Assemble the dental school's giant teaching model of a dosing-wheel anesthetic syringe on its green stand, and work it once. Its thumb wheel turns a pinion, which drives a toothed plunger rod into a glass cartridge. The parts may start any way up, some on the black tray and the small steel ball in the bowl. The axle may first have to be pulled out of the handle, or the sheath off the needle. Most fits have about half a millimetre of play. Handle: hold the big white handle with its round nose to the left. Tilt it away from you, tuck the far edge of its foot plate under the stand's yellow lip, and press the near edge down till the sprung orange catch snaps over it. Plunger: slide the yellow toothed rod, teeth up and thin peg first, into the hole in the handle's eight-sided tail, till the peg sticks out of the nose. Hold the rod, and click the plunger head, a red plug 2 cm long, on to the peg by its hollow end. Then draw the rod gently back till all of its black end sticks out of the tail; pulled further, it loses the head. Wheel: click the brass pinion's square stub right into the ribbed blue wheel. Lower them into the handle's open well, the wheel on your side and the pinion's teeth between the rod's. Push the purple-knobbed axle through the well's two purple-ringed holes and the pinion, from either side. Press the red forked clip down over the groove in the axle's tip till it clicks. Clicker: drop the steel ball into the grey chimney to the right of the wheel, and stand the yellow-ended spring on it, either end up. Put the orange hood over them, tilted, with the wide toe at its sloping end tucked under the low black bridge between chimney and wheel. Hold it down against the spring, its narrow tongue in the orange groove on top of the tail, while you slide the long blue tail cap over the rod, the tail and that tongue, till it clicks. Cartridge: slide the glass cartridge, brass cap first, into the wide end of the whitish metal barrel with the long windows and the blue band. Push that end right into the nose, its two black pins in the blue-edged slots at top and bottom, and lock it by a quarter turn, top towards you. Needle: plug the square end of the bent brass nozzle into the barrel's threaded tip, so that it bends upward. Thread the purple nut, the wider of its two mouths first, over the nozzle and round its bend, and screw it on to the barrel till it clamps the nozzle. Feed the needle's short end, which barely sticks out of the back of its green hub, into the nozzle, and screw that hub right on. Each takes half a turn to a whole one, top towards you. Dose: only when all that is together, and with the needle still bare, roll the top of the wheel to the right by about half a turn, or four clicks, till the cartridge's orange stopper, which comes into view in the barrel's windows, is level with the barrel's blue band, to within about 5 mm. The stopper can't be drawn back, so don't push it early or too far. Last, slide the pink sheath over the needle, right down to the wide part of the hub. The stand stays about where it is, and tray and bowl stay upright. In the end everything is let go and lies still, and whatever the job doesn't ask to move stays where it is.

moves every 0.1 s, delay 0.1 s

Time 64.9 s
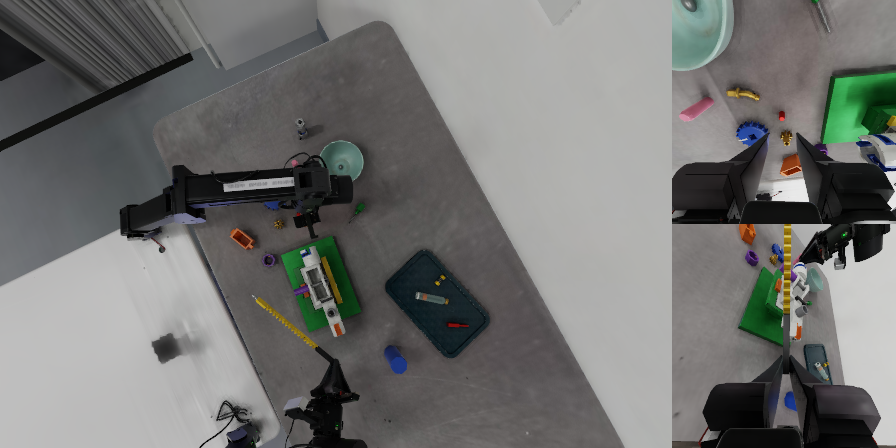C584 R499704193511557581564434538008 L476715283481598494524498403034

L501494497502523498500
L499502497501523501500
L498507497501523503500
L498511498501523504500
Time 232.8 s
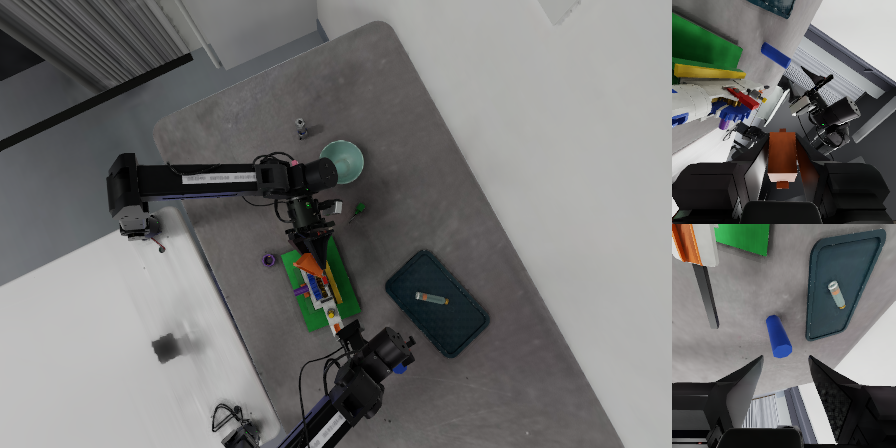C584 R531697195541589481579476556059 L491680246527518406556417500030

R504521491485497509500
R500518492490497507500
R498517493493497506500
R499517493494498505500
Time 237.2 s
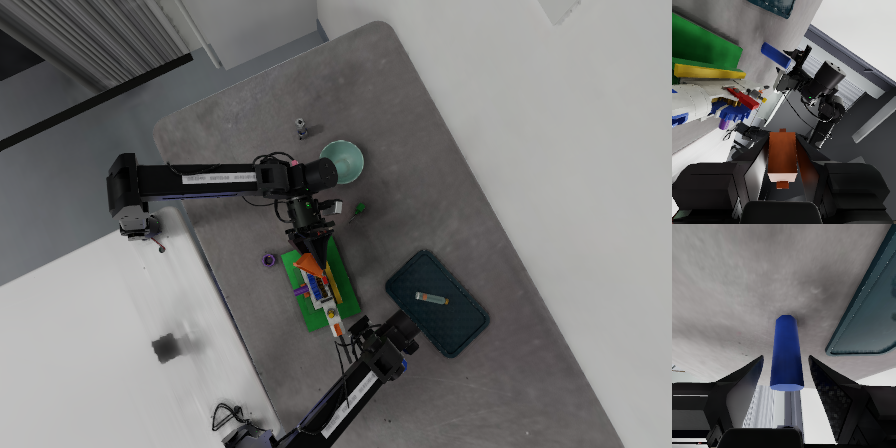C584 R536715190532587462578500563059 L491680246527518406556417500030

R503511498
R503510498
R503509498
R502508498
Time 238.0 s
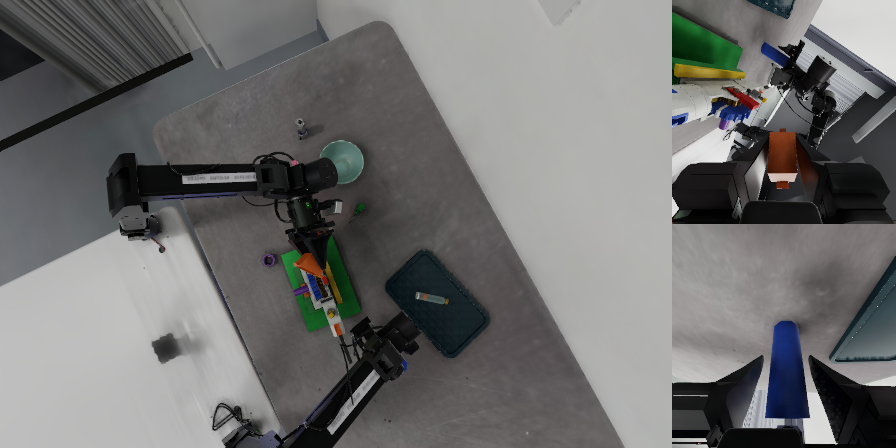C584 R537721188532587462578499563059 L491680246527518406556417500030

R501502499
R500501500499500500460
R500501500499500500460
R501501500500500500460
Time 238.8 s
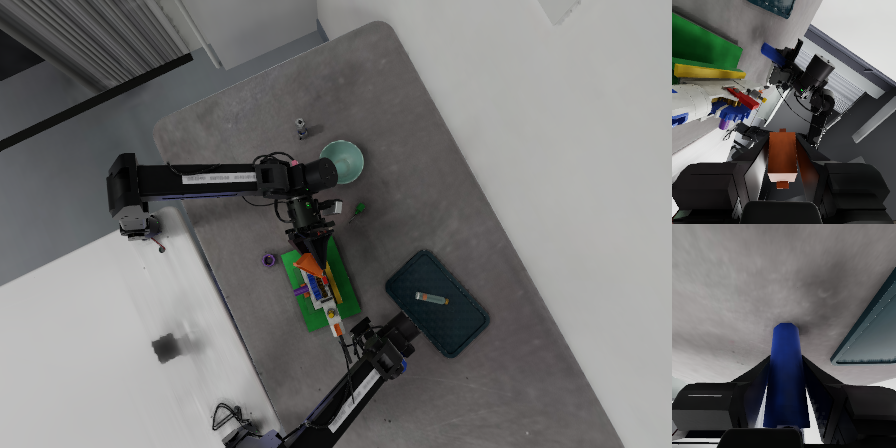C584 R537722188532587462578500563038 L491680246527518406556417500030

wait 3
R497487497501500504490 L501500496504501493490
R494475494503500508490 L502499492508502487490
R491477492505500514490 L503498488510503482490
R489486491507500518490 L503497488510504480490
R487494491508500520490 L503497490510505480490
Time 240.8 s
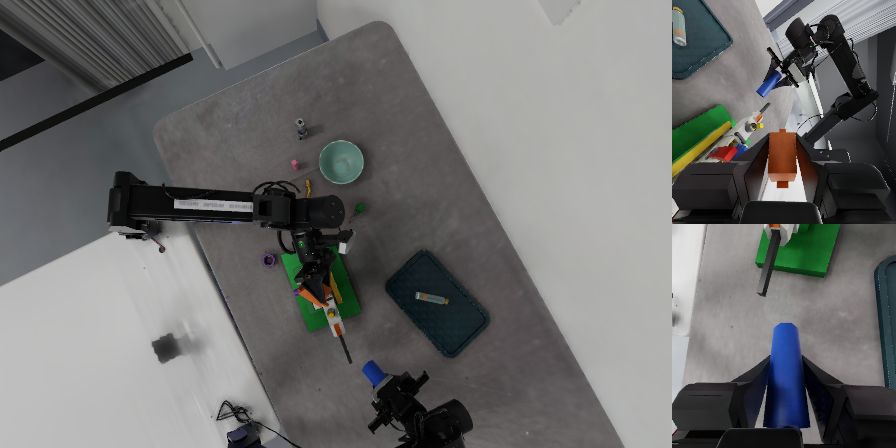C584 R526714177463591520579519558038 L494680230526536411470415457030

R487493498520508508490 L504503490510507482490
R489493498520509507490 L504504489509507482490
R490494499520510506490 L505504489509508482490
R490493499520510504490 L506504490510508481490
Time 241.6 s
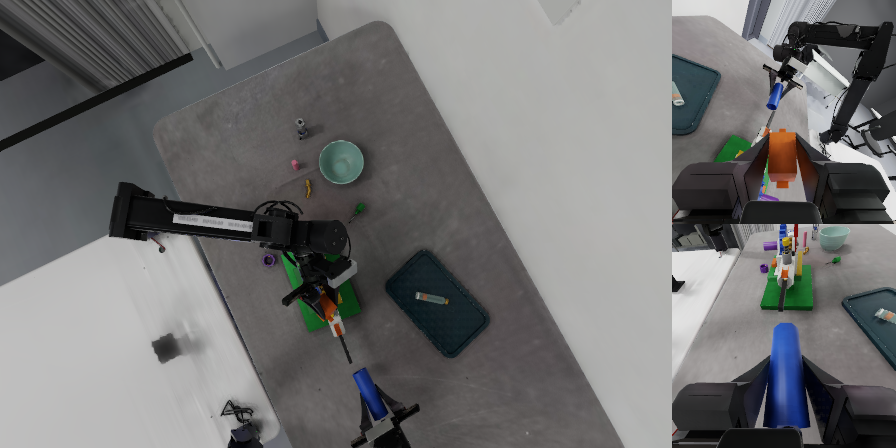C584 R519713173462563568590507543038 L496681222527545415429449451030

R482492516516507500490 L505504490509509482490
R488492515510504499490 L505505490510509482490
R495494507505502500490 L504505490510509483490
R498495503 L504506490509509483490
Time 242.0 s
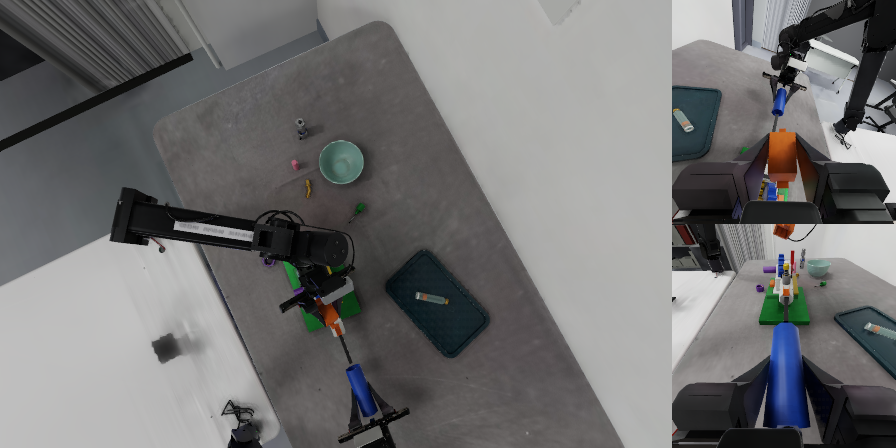C584 R514712176468552580593501537038 L498682218528548417415472455030

R498495502 L504507490509509483490
R498495502 L504509492507506487490
R498495502 L504511495504503492490
R497495502 L503511497502502496490
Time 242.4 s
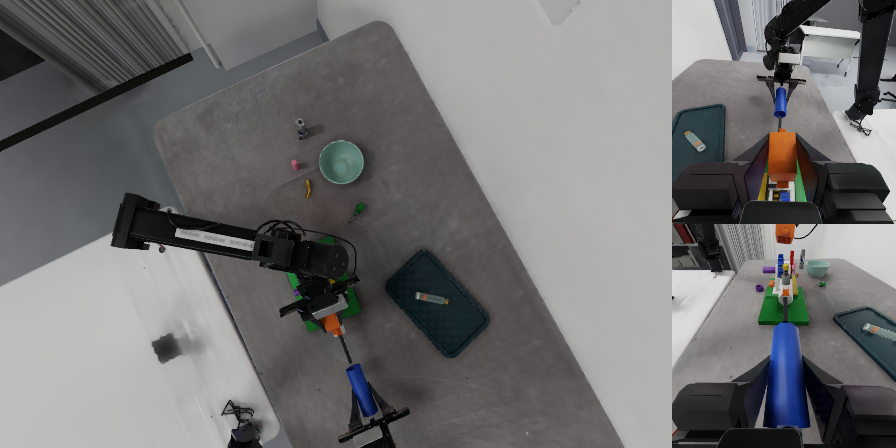C584 R514712176469552580593500537038 L499684215529550419408492462030

R498495502 L503510498502501497490
R497496502 L502510497502501497490
R497497501 L502511496502502498490
R497497501 L502510497502502498490
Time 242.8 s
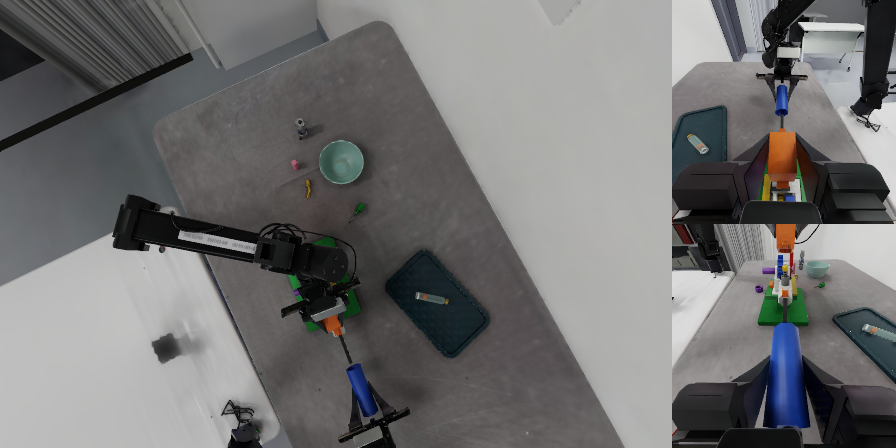C584 R514712176469551580593500536038 L499687214530551420407497463030

R498497501 L501507498
R498497501 L501504499
R497497501 L500503499
R497497501 L500503499
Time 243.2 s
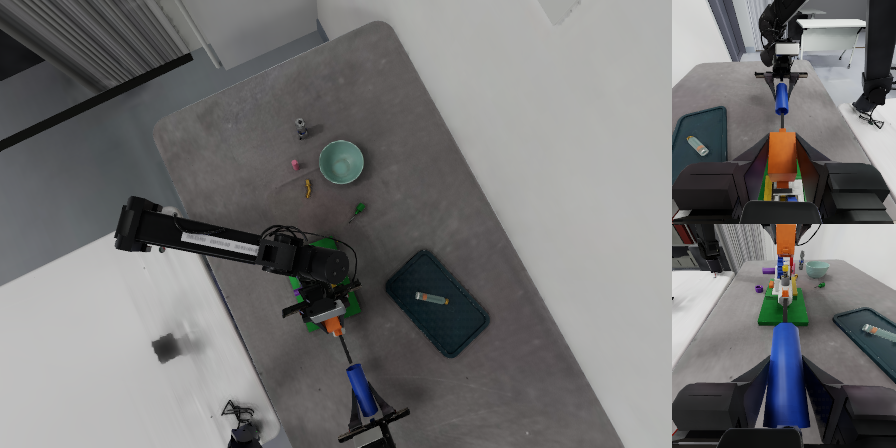C584 R514712176469551580593500536038 L500688214530552420407500464030

R498497501 L500503499
R498497501 L500503500
R498497501 L500503500
R498497501 L500502500
R498497501 L501502500
R498497501
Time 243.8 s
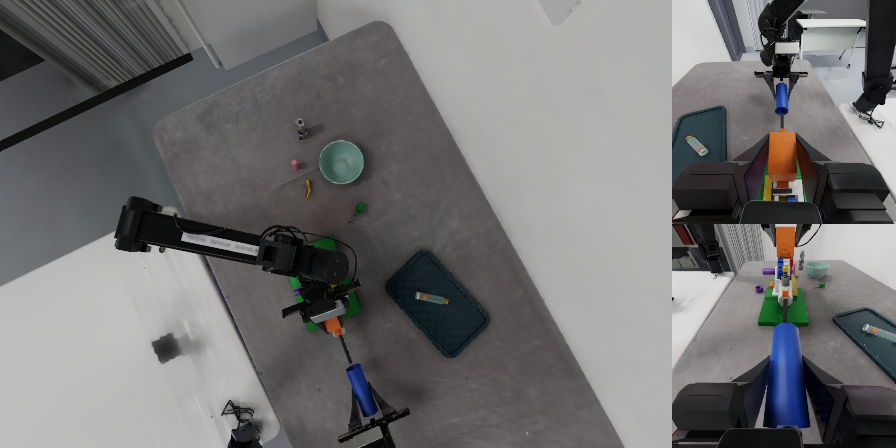C584 R514712176469551580593500536038 L499689213530552420407499464030

R498498501
R499499501
hold
hold
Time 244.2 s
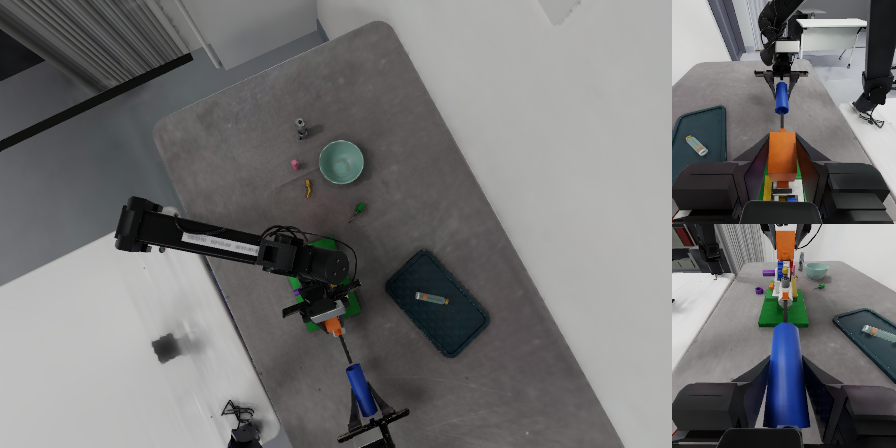C584 R514711176469550580593501536038 L499689213530552420407499464030

hold
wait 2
R497499504 L501504500
R496499507501500500490 L501509500
R494500516 L500514500
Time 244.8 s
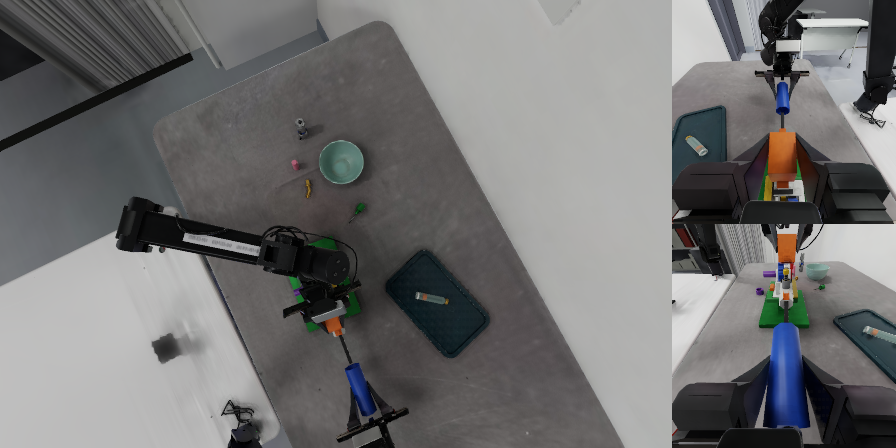C584 R513711177468550581593501536038 L500690213530552420407500465030

R493501522 L500517500
R493500524 L500516500
R495500520 L500513500
R497501516 L500511500
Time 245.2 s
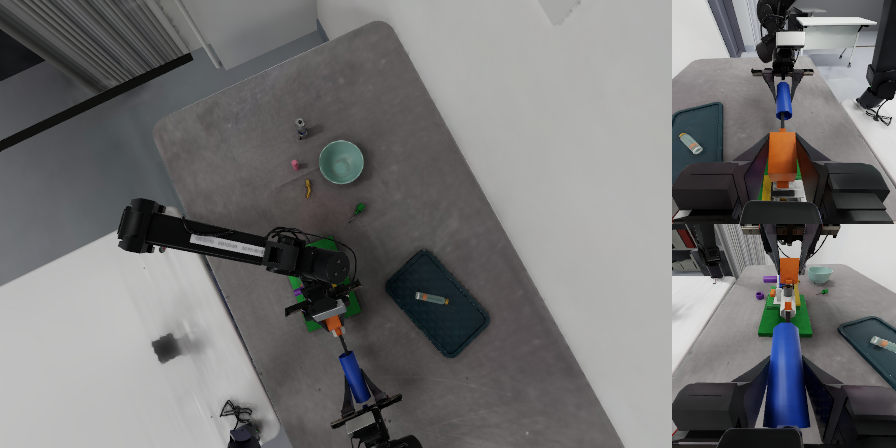C584 R510711185468550581593500537038 L500695213530552420406499465030

R499501509 L500507501
R500501507 L499505501
R499501508 L499504501
R499500509 L499504501
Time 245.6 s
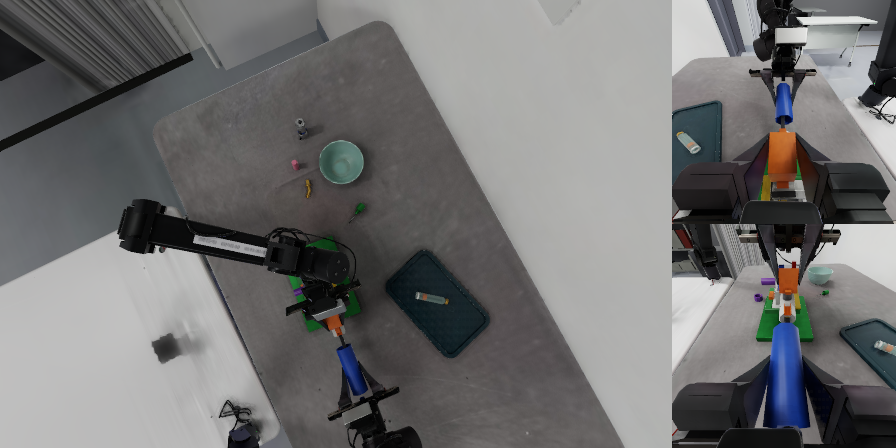C584 R508711189468550581593501536038 L500697213530552420406500465030

R500500508 L500504501
R500500508 L500504501
R499500508 L499504501
R500500507 L499504501
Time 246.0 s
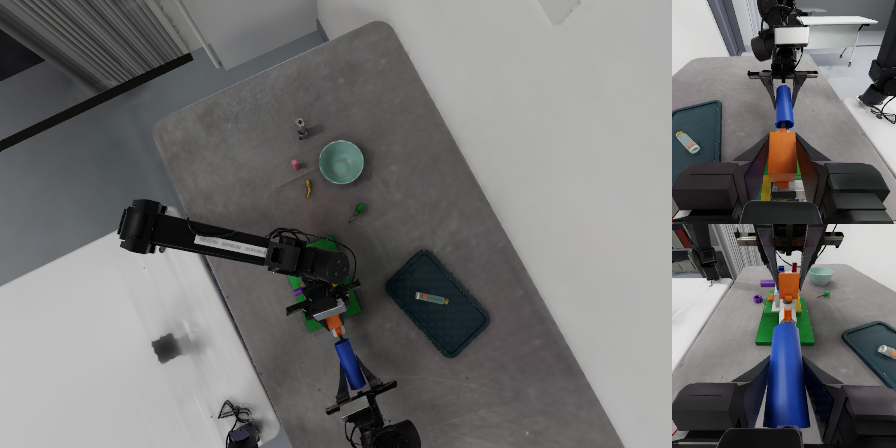C584 R507711192468550580593501536038 L500698213530552420406500465030

R501500504 L499503501
R502500501 L499502501
R502500500 L499502501
R503500501 L499502501
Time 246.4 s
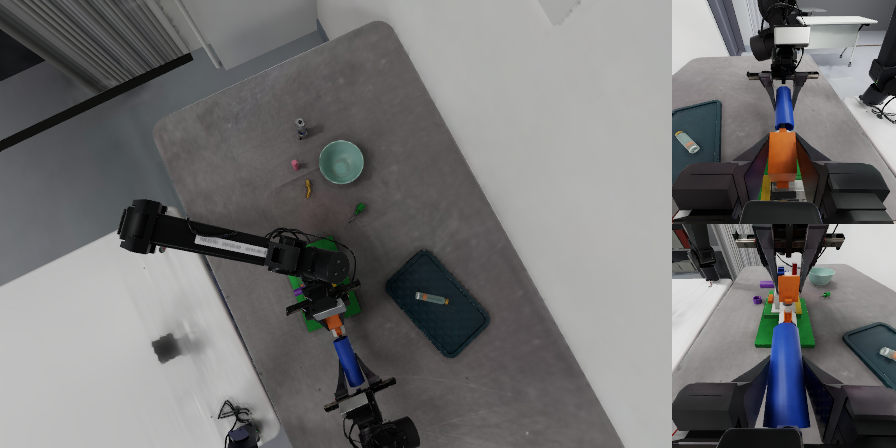C584 R506711193468550580593501536038 L500698213530552420406500465030

R503500501
R502500501
R502500501
R502500501
R502500500
R502500500
hold
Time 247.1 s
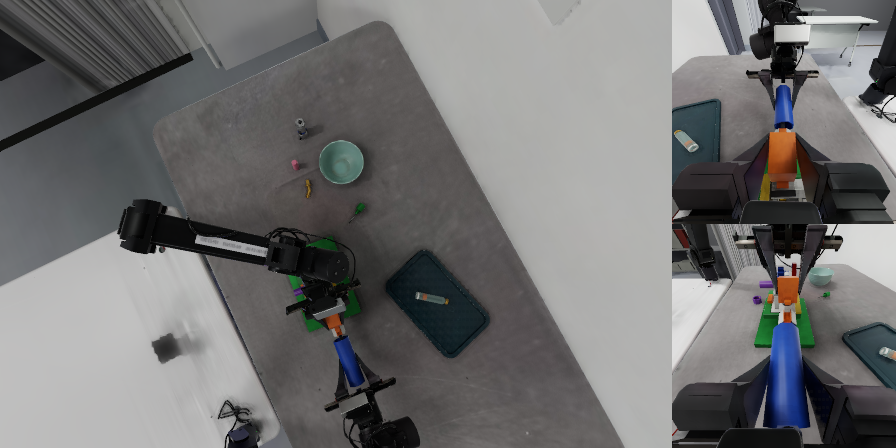C584 R507711193468550581593501536038 L500699213530552420406499465030

R502500500
R502500500
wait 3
L500502500
L500503500500499500490
L500504500500499501490
L500504501
L500503501
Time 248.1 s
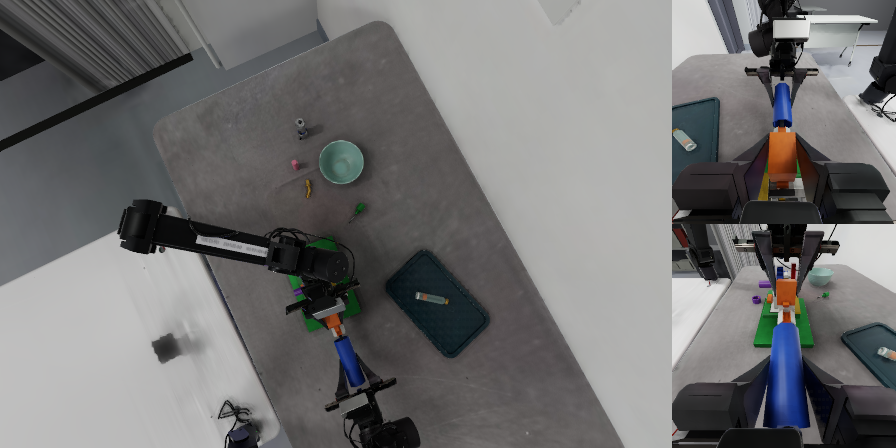C584 R507711193469550581593500536038 L499700213530552420407499465030

hold
hold
L500502500
L500503502502499502490
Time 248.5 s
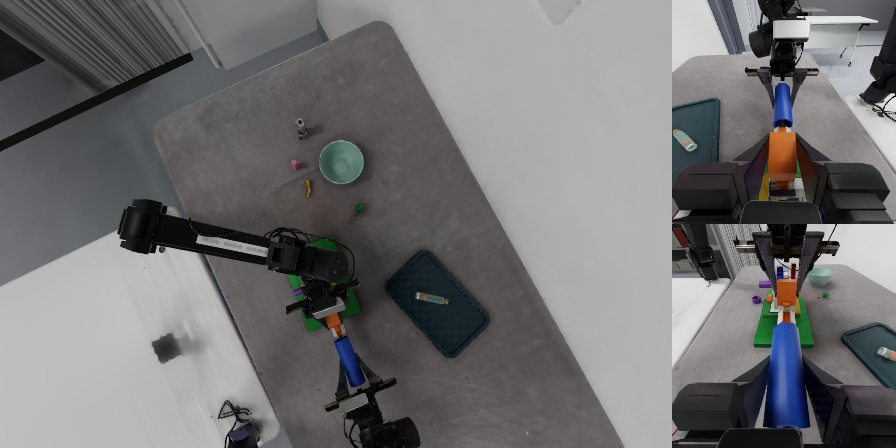C584 R507711193469550581593500536038 L500700213530552420406499465030

L499503504503499502490
L499504506504499502490
L499505507504499502490
L500504505503499502490
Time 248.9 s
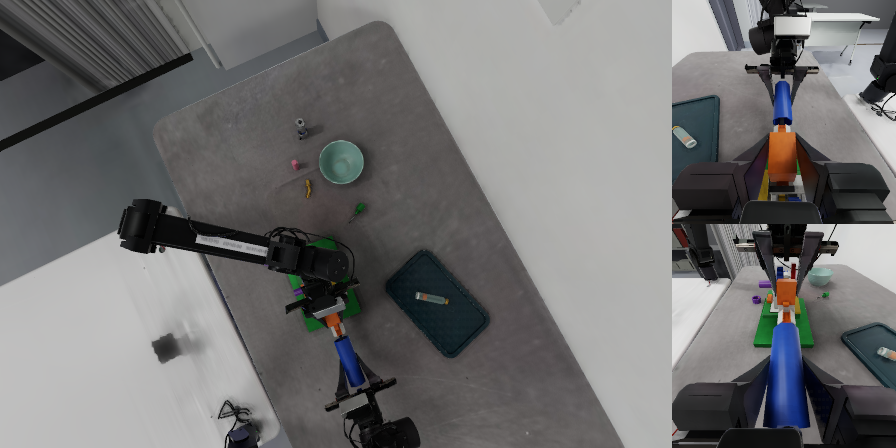C584 R507711193469550581593500536038 L499700214529554421407498464030

L500503503
L500503502
L500503502
L500503502
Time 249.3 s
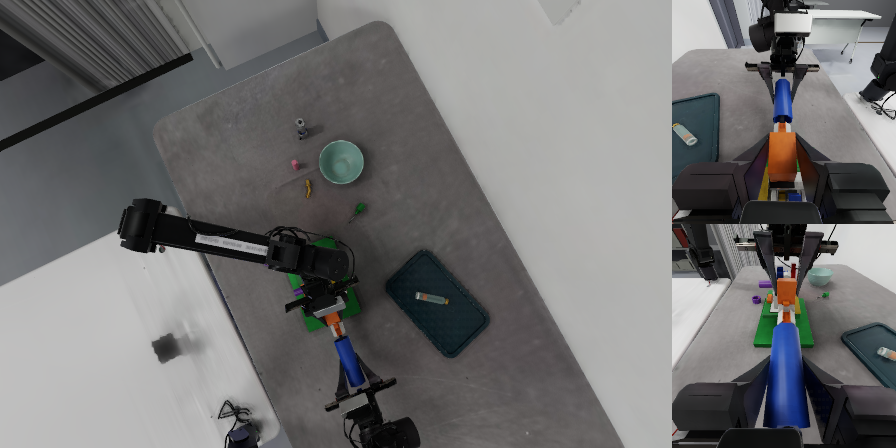C584 R507711193469550581593500536038 L499701215529555422407498464030

L500503502
L500503502
L501503502
L500503502
L500503502
L501503502
L500503502
L500503502
L501503502
L501503502
L500503502
L500503502
L500503502
L501503502
L501503502
L500503502
L500503502
L501503502
L501503502
L500503502
L500505501505499502490
L501508501508499503490
L500510501510499504490
L500511501510499505490
L500512502511499505490
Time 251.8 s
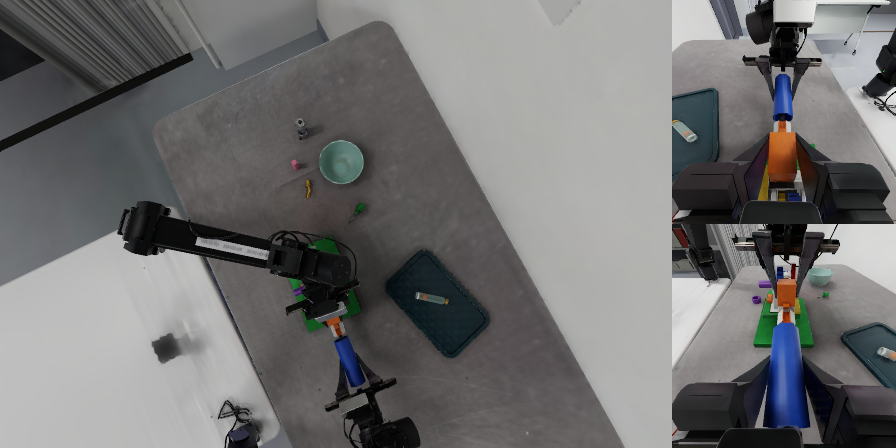C584 R507711193469550581593500536038 L499702214528561426407498464030

L499513502511499505490
L499514502511499505490
L498515502511499506490
L498513502508499505490
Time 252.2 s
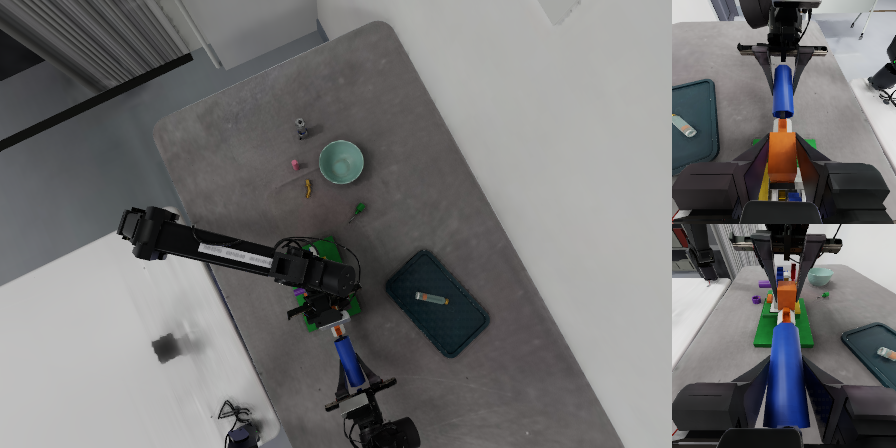C584 R507711193469550581593500536038 L499703214525570433407498463030

L498511503505499503490
L498510503503499502490
L498510503503499502490
L498510503503499503490
L498510503503499503490
L498510503503499502490
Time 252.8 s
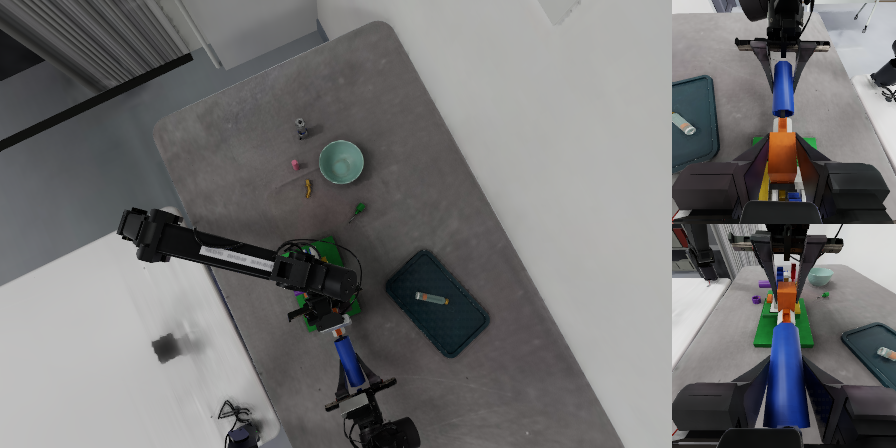C584 R507711193469550581593500536038 L499704214524572435407498463030

L498510503503499502490
L498510503503499502490
L498510503503499503490
L498510503503499503490
L498510503503499502490
L498510503503499502490
L498510503503499502490
L498510503503499503490
L498510503503499503490
L498510503503499502490
L498509503503499502490
L498510503503499502490
L498510503503499503490
L498510503503499503490
L498510503503499502490
L498510503503499502490
L498510503503499502490
L498510503503499503490
L498510503503499503490
R501500500501500500490 L498510503503499502490
R500500503 L498510503503499502490
R498500506 L498510503503499502490
R497500507 L498510503503499503490
R496500507 L498510503503499503490
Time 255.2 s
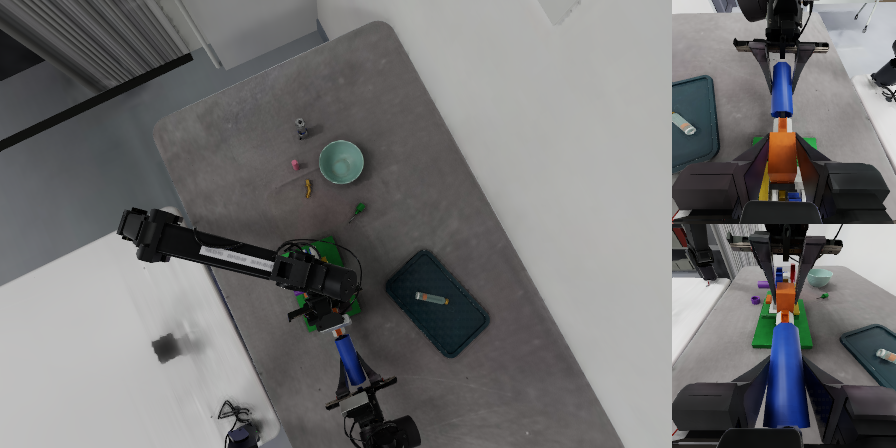C584 R507711194469550581593499536038 L500704214524572435407499463030

R496500507 L498510503503499502490
R496500507 L498510503503499502490
R496500507 L498510503503499502490
R496499508 L498510503503499503490
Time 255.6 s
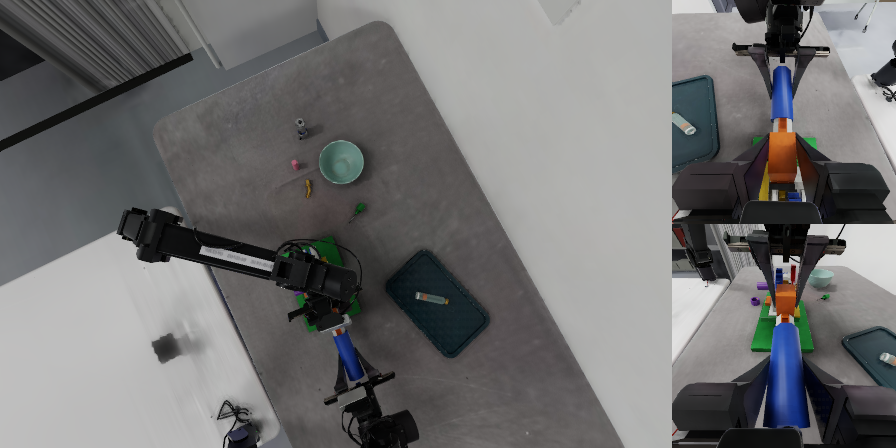C584 R506711196469550581593500536038 L500704214524572435407499463030

R497499508 L498510503503499503490
R497500507 L498510503503499502490
R497500507 L498510503503499502490
R496499508 L498510503503500503490
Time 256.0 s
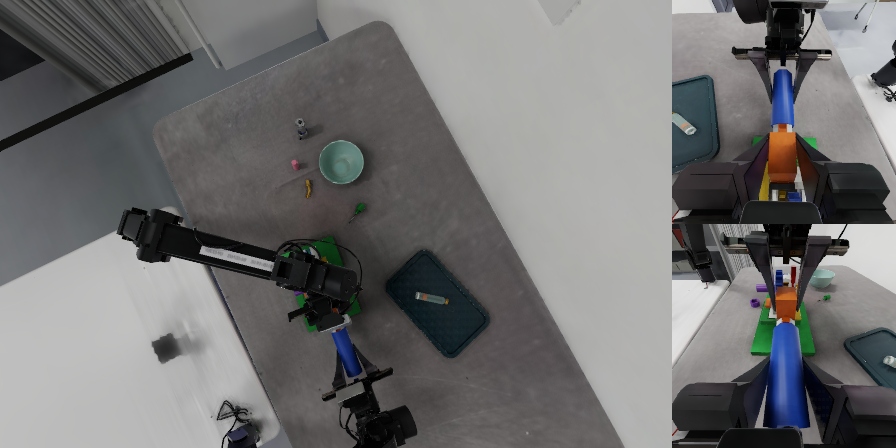C584 R505711199469550581593501536038 L500704214524572435407499463030

R496499509 L498510503503500503490
R497499508 L498510503503499502490
R497499508 L498510503502499502490
R497498506501500501490 L498510503503499502490
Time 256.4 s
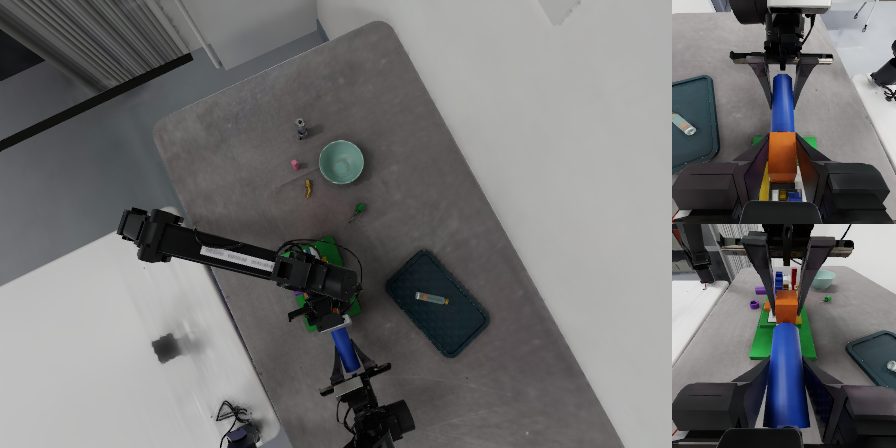C584 R504711201469550581593500536038 L500704214524572436407499464030

R497497505502499501490 L498510503503499503490
R497497503 L497510503503499503490
R497496504503499501490 L498510503503499503490
R497496504503499501490 L498510503503499502490
R497496504503499501490 L498510503503499502490
R498498502502500501490 L498510503503499502490
R499499501501500500490 L498510503503499503490
L498510503503499503490
L498510503503499503490
L498509503503499502490
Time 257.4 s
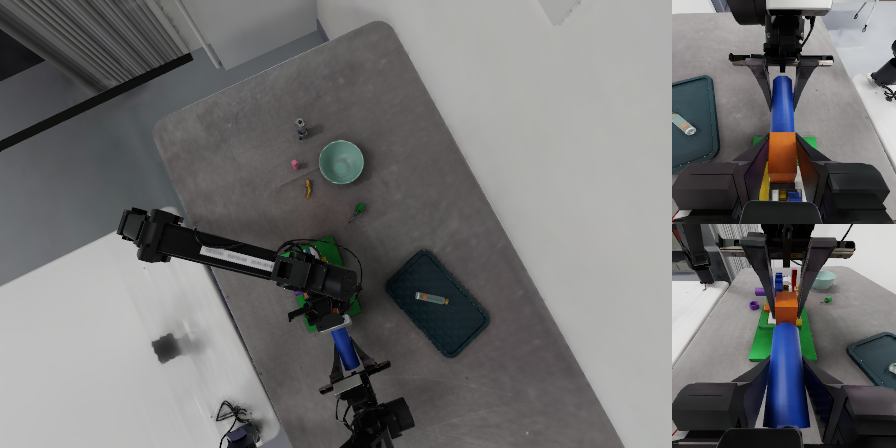C584 R504711202468550581593500536038 L500704214524572435407499464030

L498510503503499502490
L498510503503499502490
L498510503503499503490
L498510503503499503490
L498510503503499502490
L498510503503499502490
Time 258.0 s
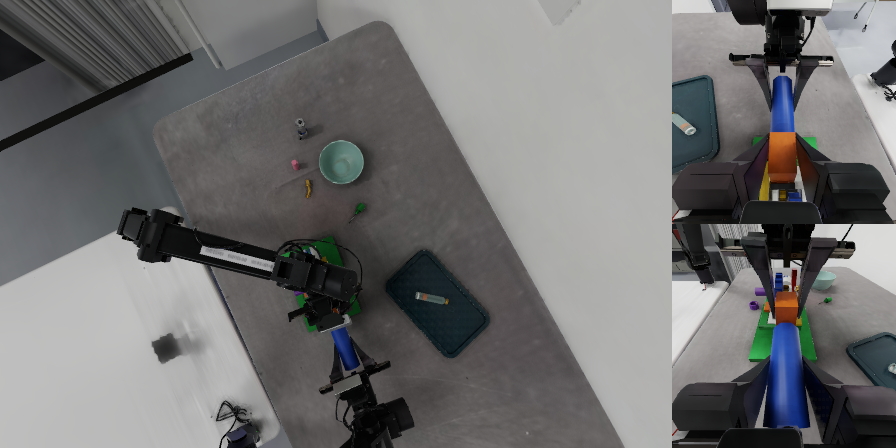C584 R504711202469549581593500536038 L500704214524573436407499464030

L498510503503499503490
L498510503503499503490
L498510503503499502490
L498510503502499502490
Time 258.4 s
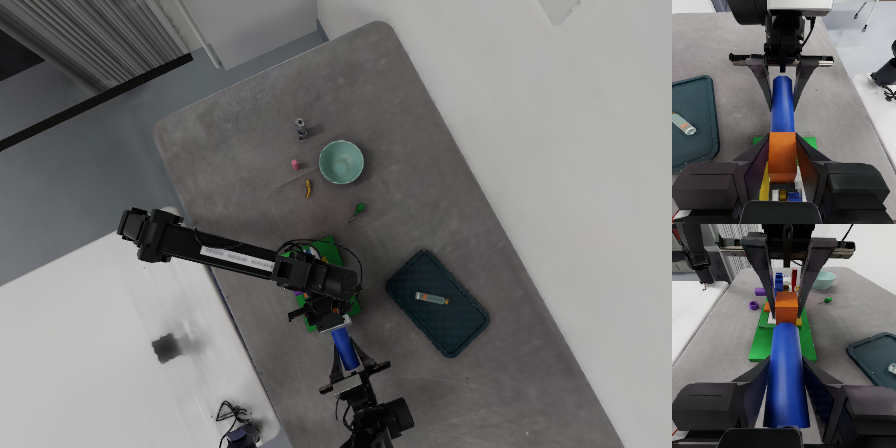C584 R504711202469549581593500536038 L500704214524573436407499464030

L498510503503499502490
L498510503503499503490
L497510503503499503490
L498509503503499502490
L498510503503499502490
L498510503503499503490
L498510503503499503490
L498510503503499503490
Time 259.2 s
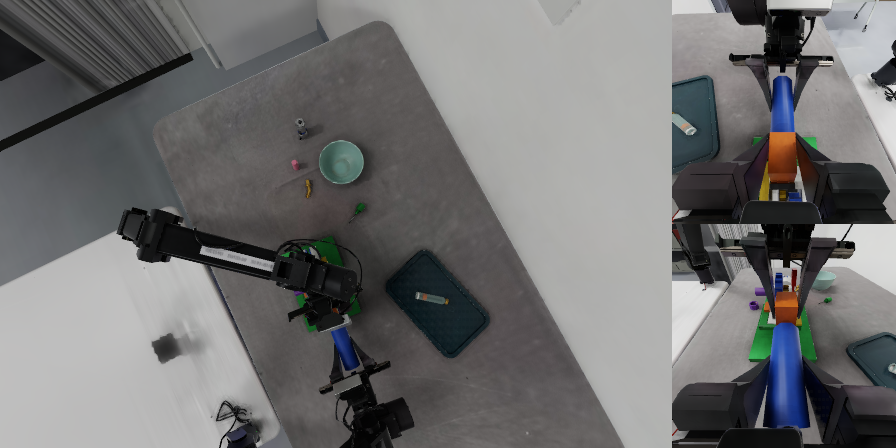C584 R504711202469549581593500536038 L500704214524572435407499464030

L498510503503499502490
L498510503503499502490
L498510503503499502490
L498510503503499503490
R500499500500500500515 L498507502502499502516
R500500500500500500515 L499504501501500501516
R500501500500500500513 L500501500500500500513
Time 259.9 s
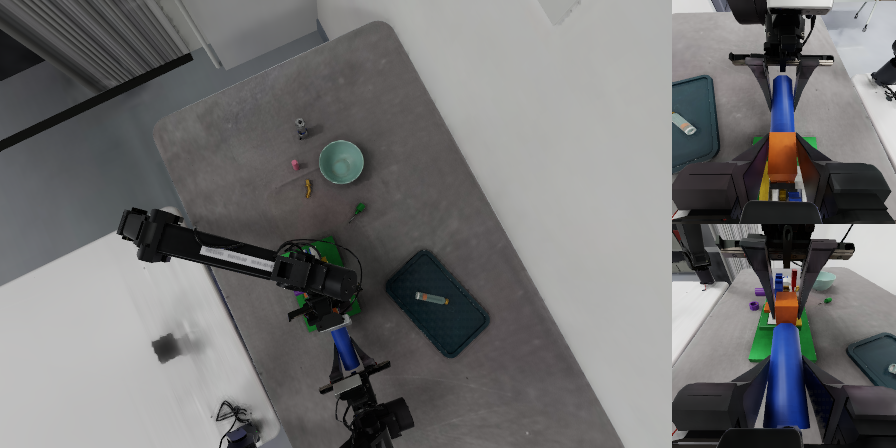C584 R503710203468548582593500536044 L499704214524573436407498463037

R504507495496501499500 L501496497
R504508494495501499500 L502496497
R504508493495501499500 L501496497
R504508493495501499500 L501496497
R504508493495501499500 L501497498
R504508493495501499500 L501497498
R504508493495501498500 L500498498
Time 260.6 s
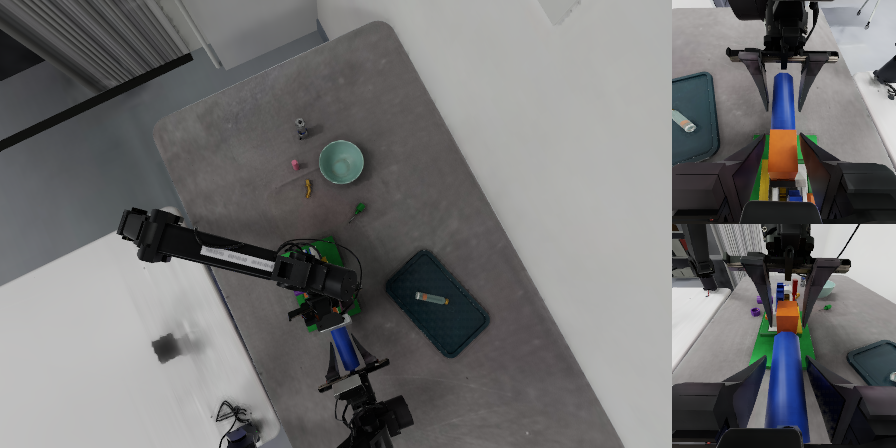C584 R503709204467545583593500537051 L499705215524574437407499463044

R503508495495500498500 L500498498
R502506497497500499500 L500498498
R502505497 L500498498
R502504498 L500498498
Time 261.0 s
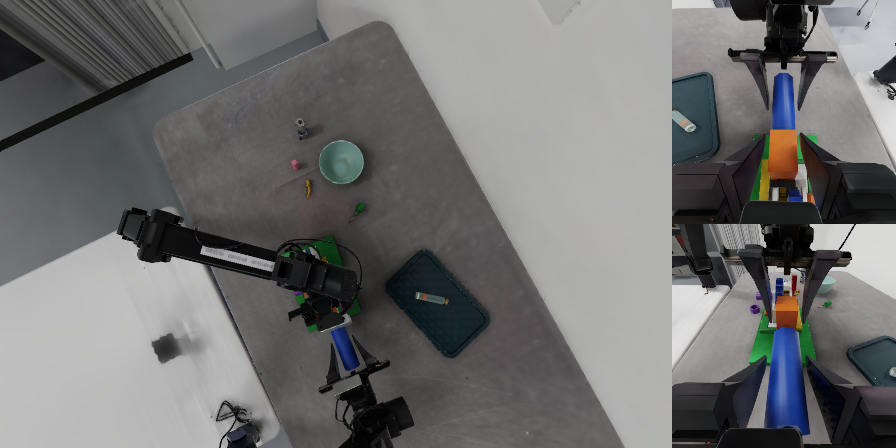C584 R503710203468547582593500536051 L499705215524574437407499463044

R502503498 L500498498
R502503498 L500498498
R502503498 L500499498
R502503498 L501499498
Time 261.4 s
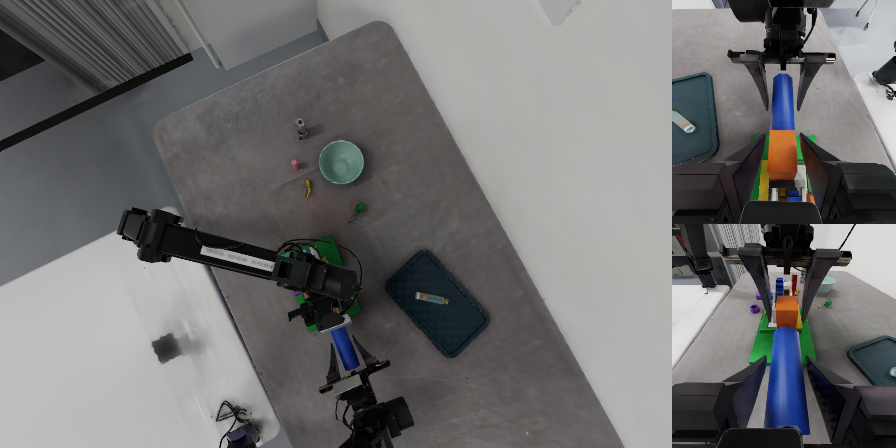C584 R503710203468547582593500536051 L499704214524573436407498463044

R502503498
R501504498
R501503498
R501503498
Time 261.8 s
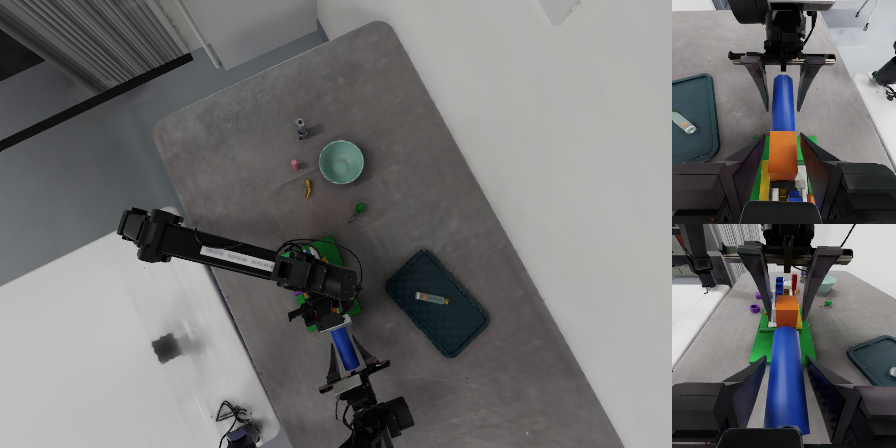C584 R503711203468547582593500536051 L500704214524573436407499463044

R501503498
R501503498
R501503498
R501503498
R501502498
hold
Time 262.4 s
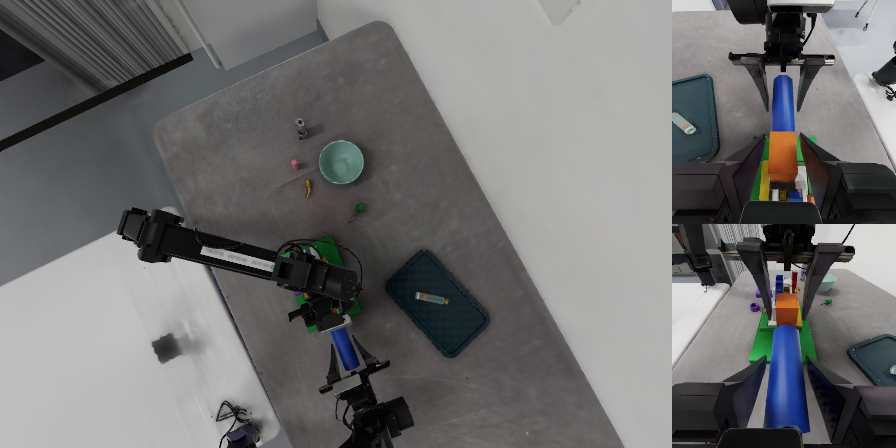C584 R503711203468548582593500536051 L500704214524573436407499463044

hold
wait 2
R505493490498501500500 L497489510501501499500
R510485481497501501500 L494477520502501498500
R512481476497502502500 L491470526504501498500
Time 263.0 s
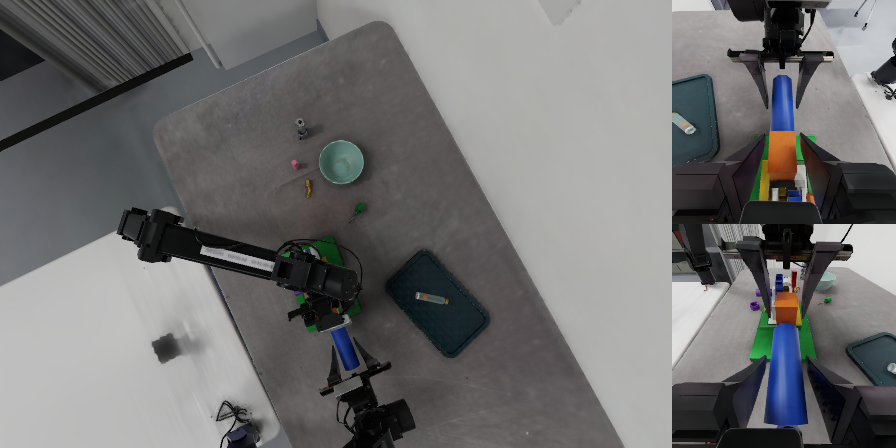C584 R505710200469550581593501536051 L499703215524573436407499464044

R507485485494503504500 L492466528506501496500
R504488494491505506500 L492469527509502496500
R504489499490507506500 L492472528512501496500
R505488501490509507490 L492473531513500496505
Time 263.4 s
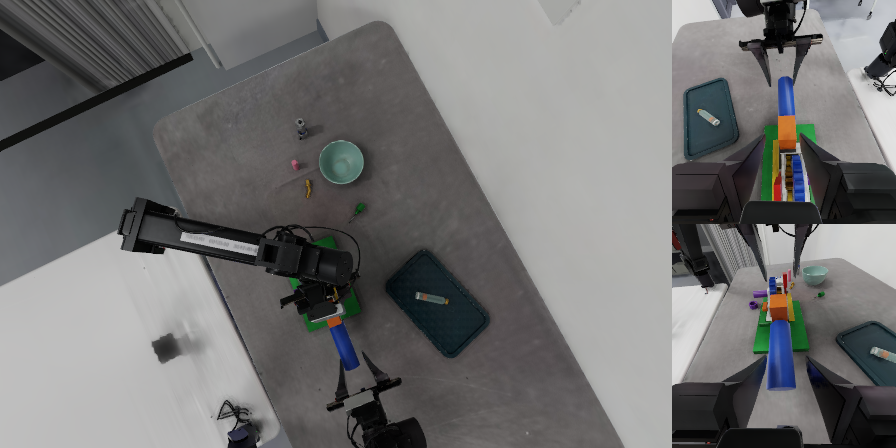C584 R509704195471555578595507530051 L497690224527576441406506466044

R506489503490509507490 L491474533513498497505
R506489504489509507494 L492475533513497497500
R506489505489509506500 L491481537513497498500
R507489506489509506500 L490487540513497498500
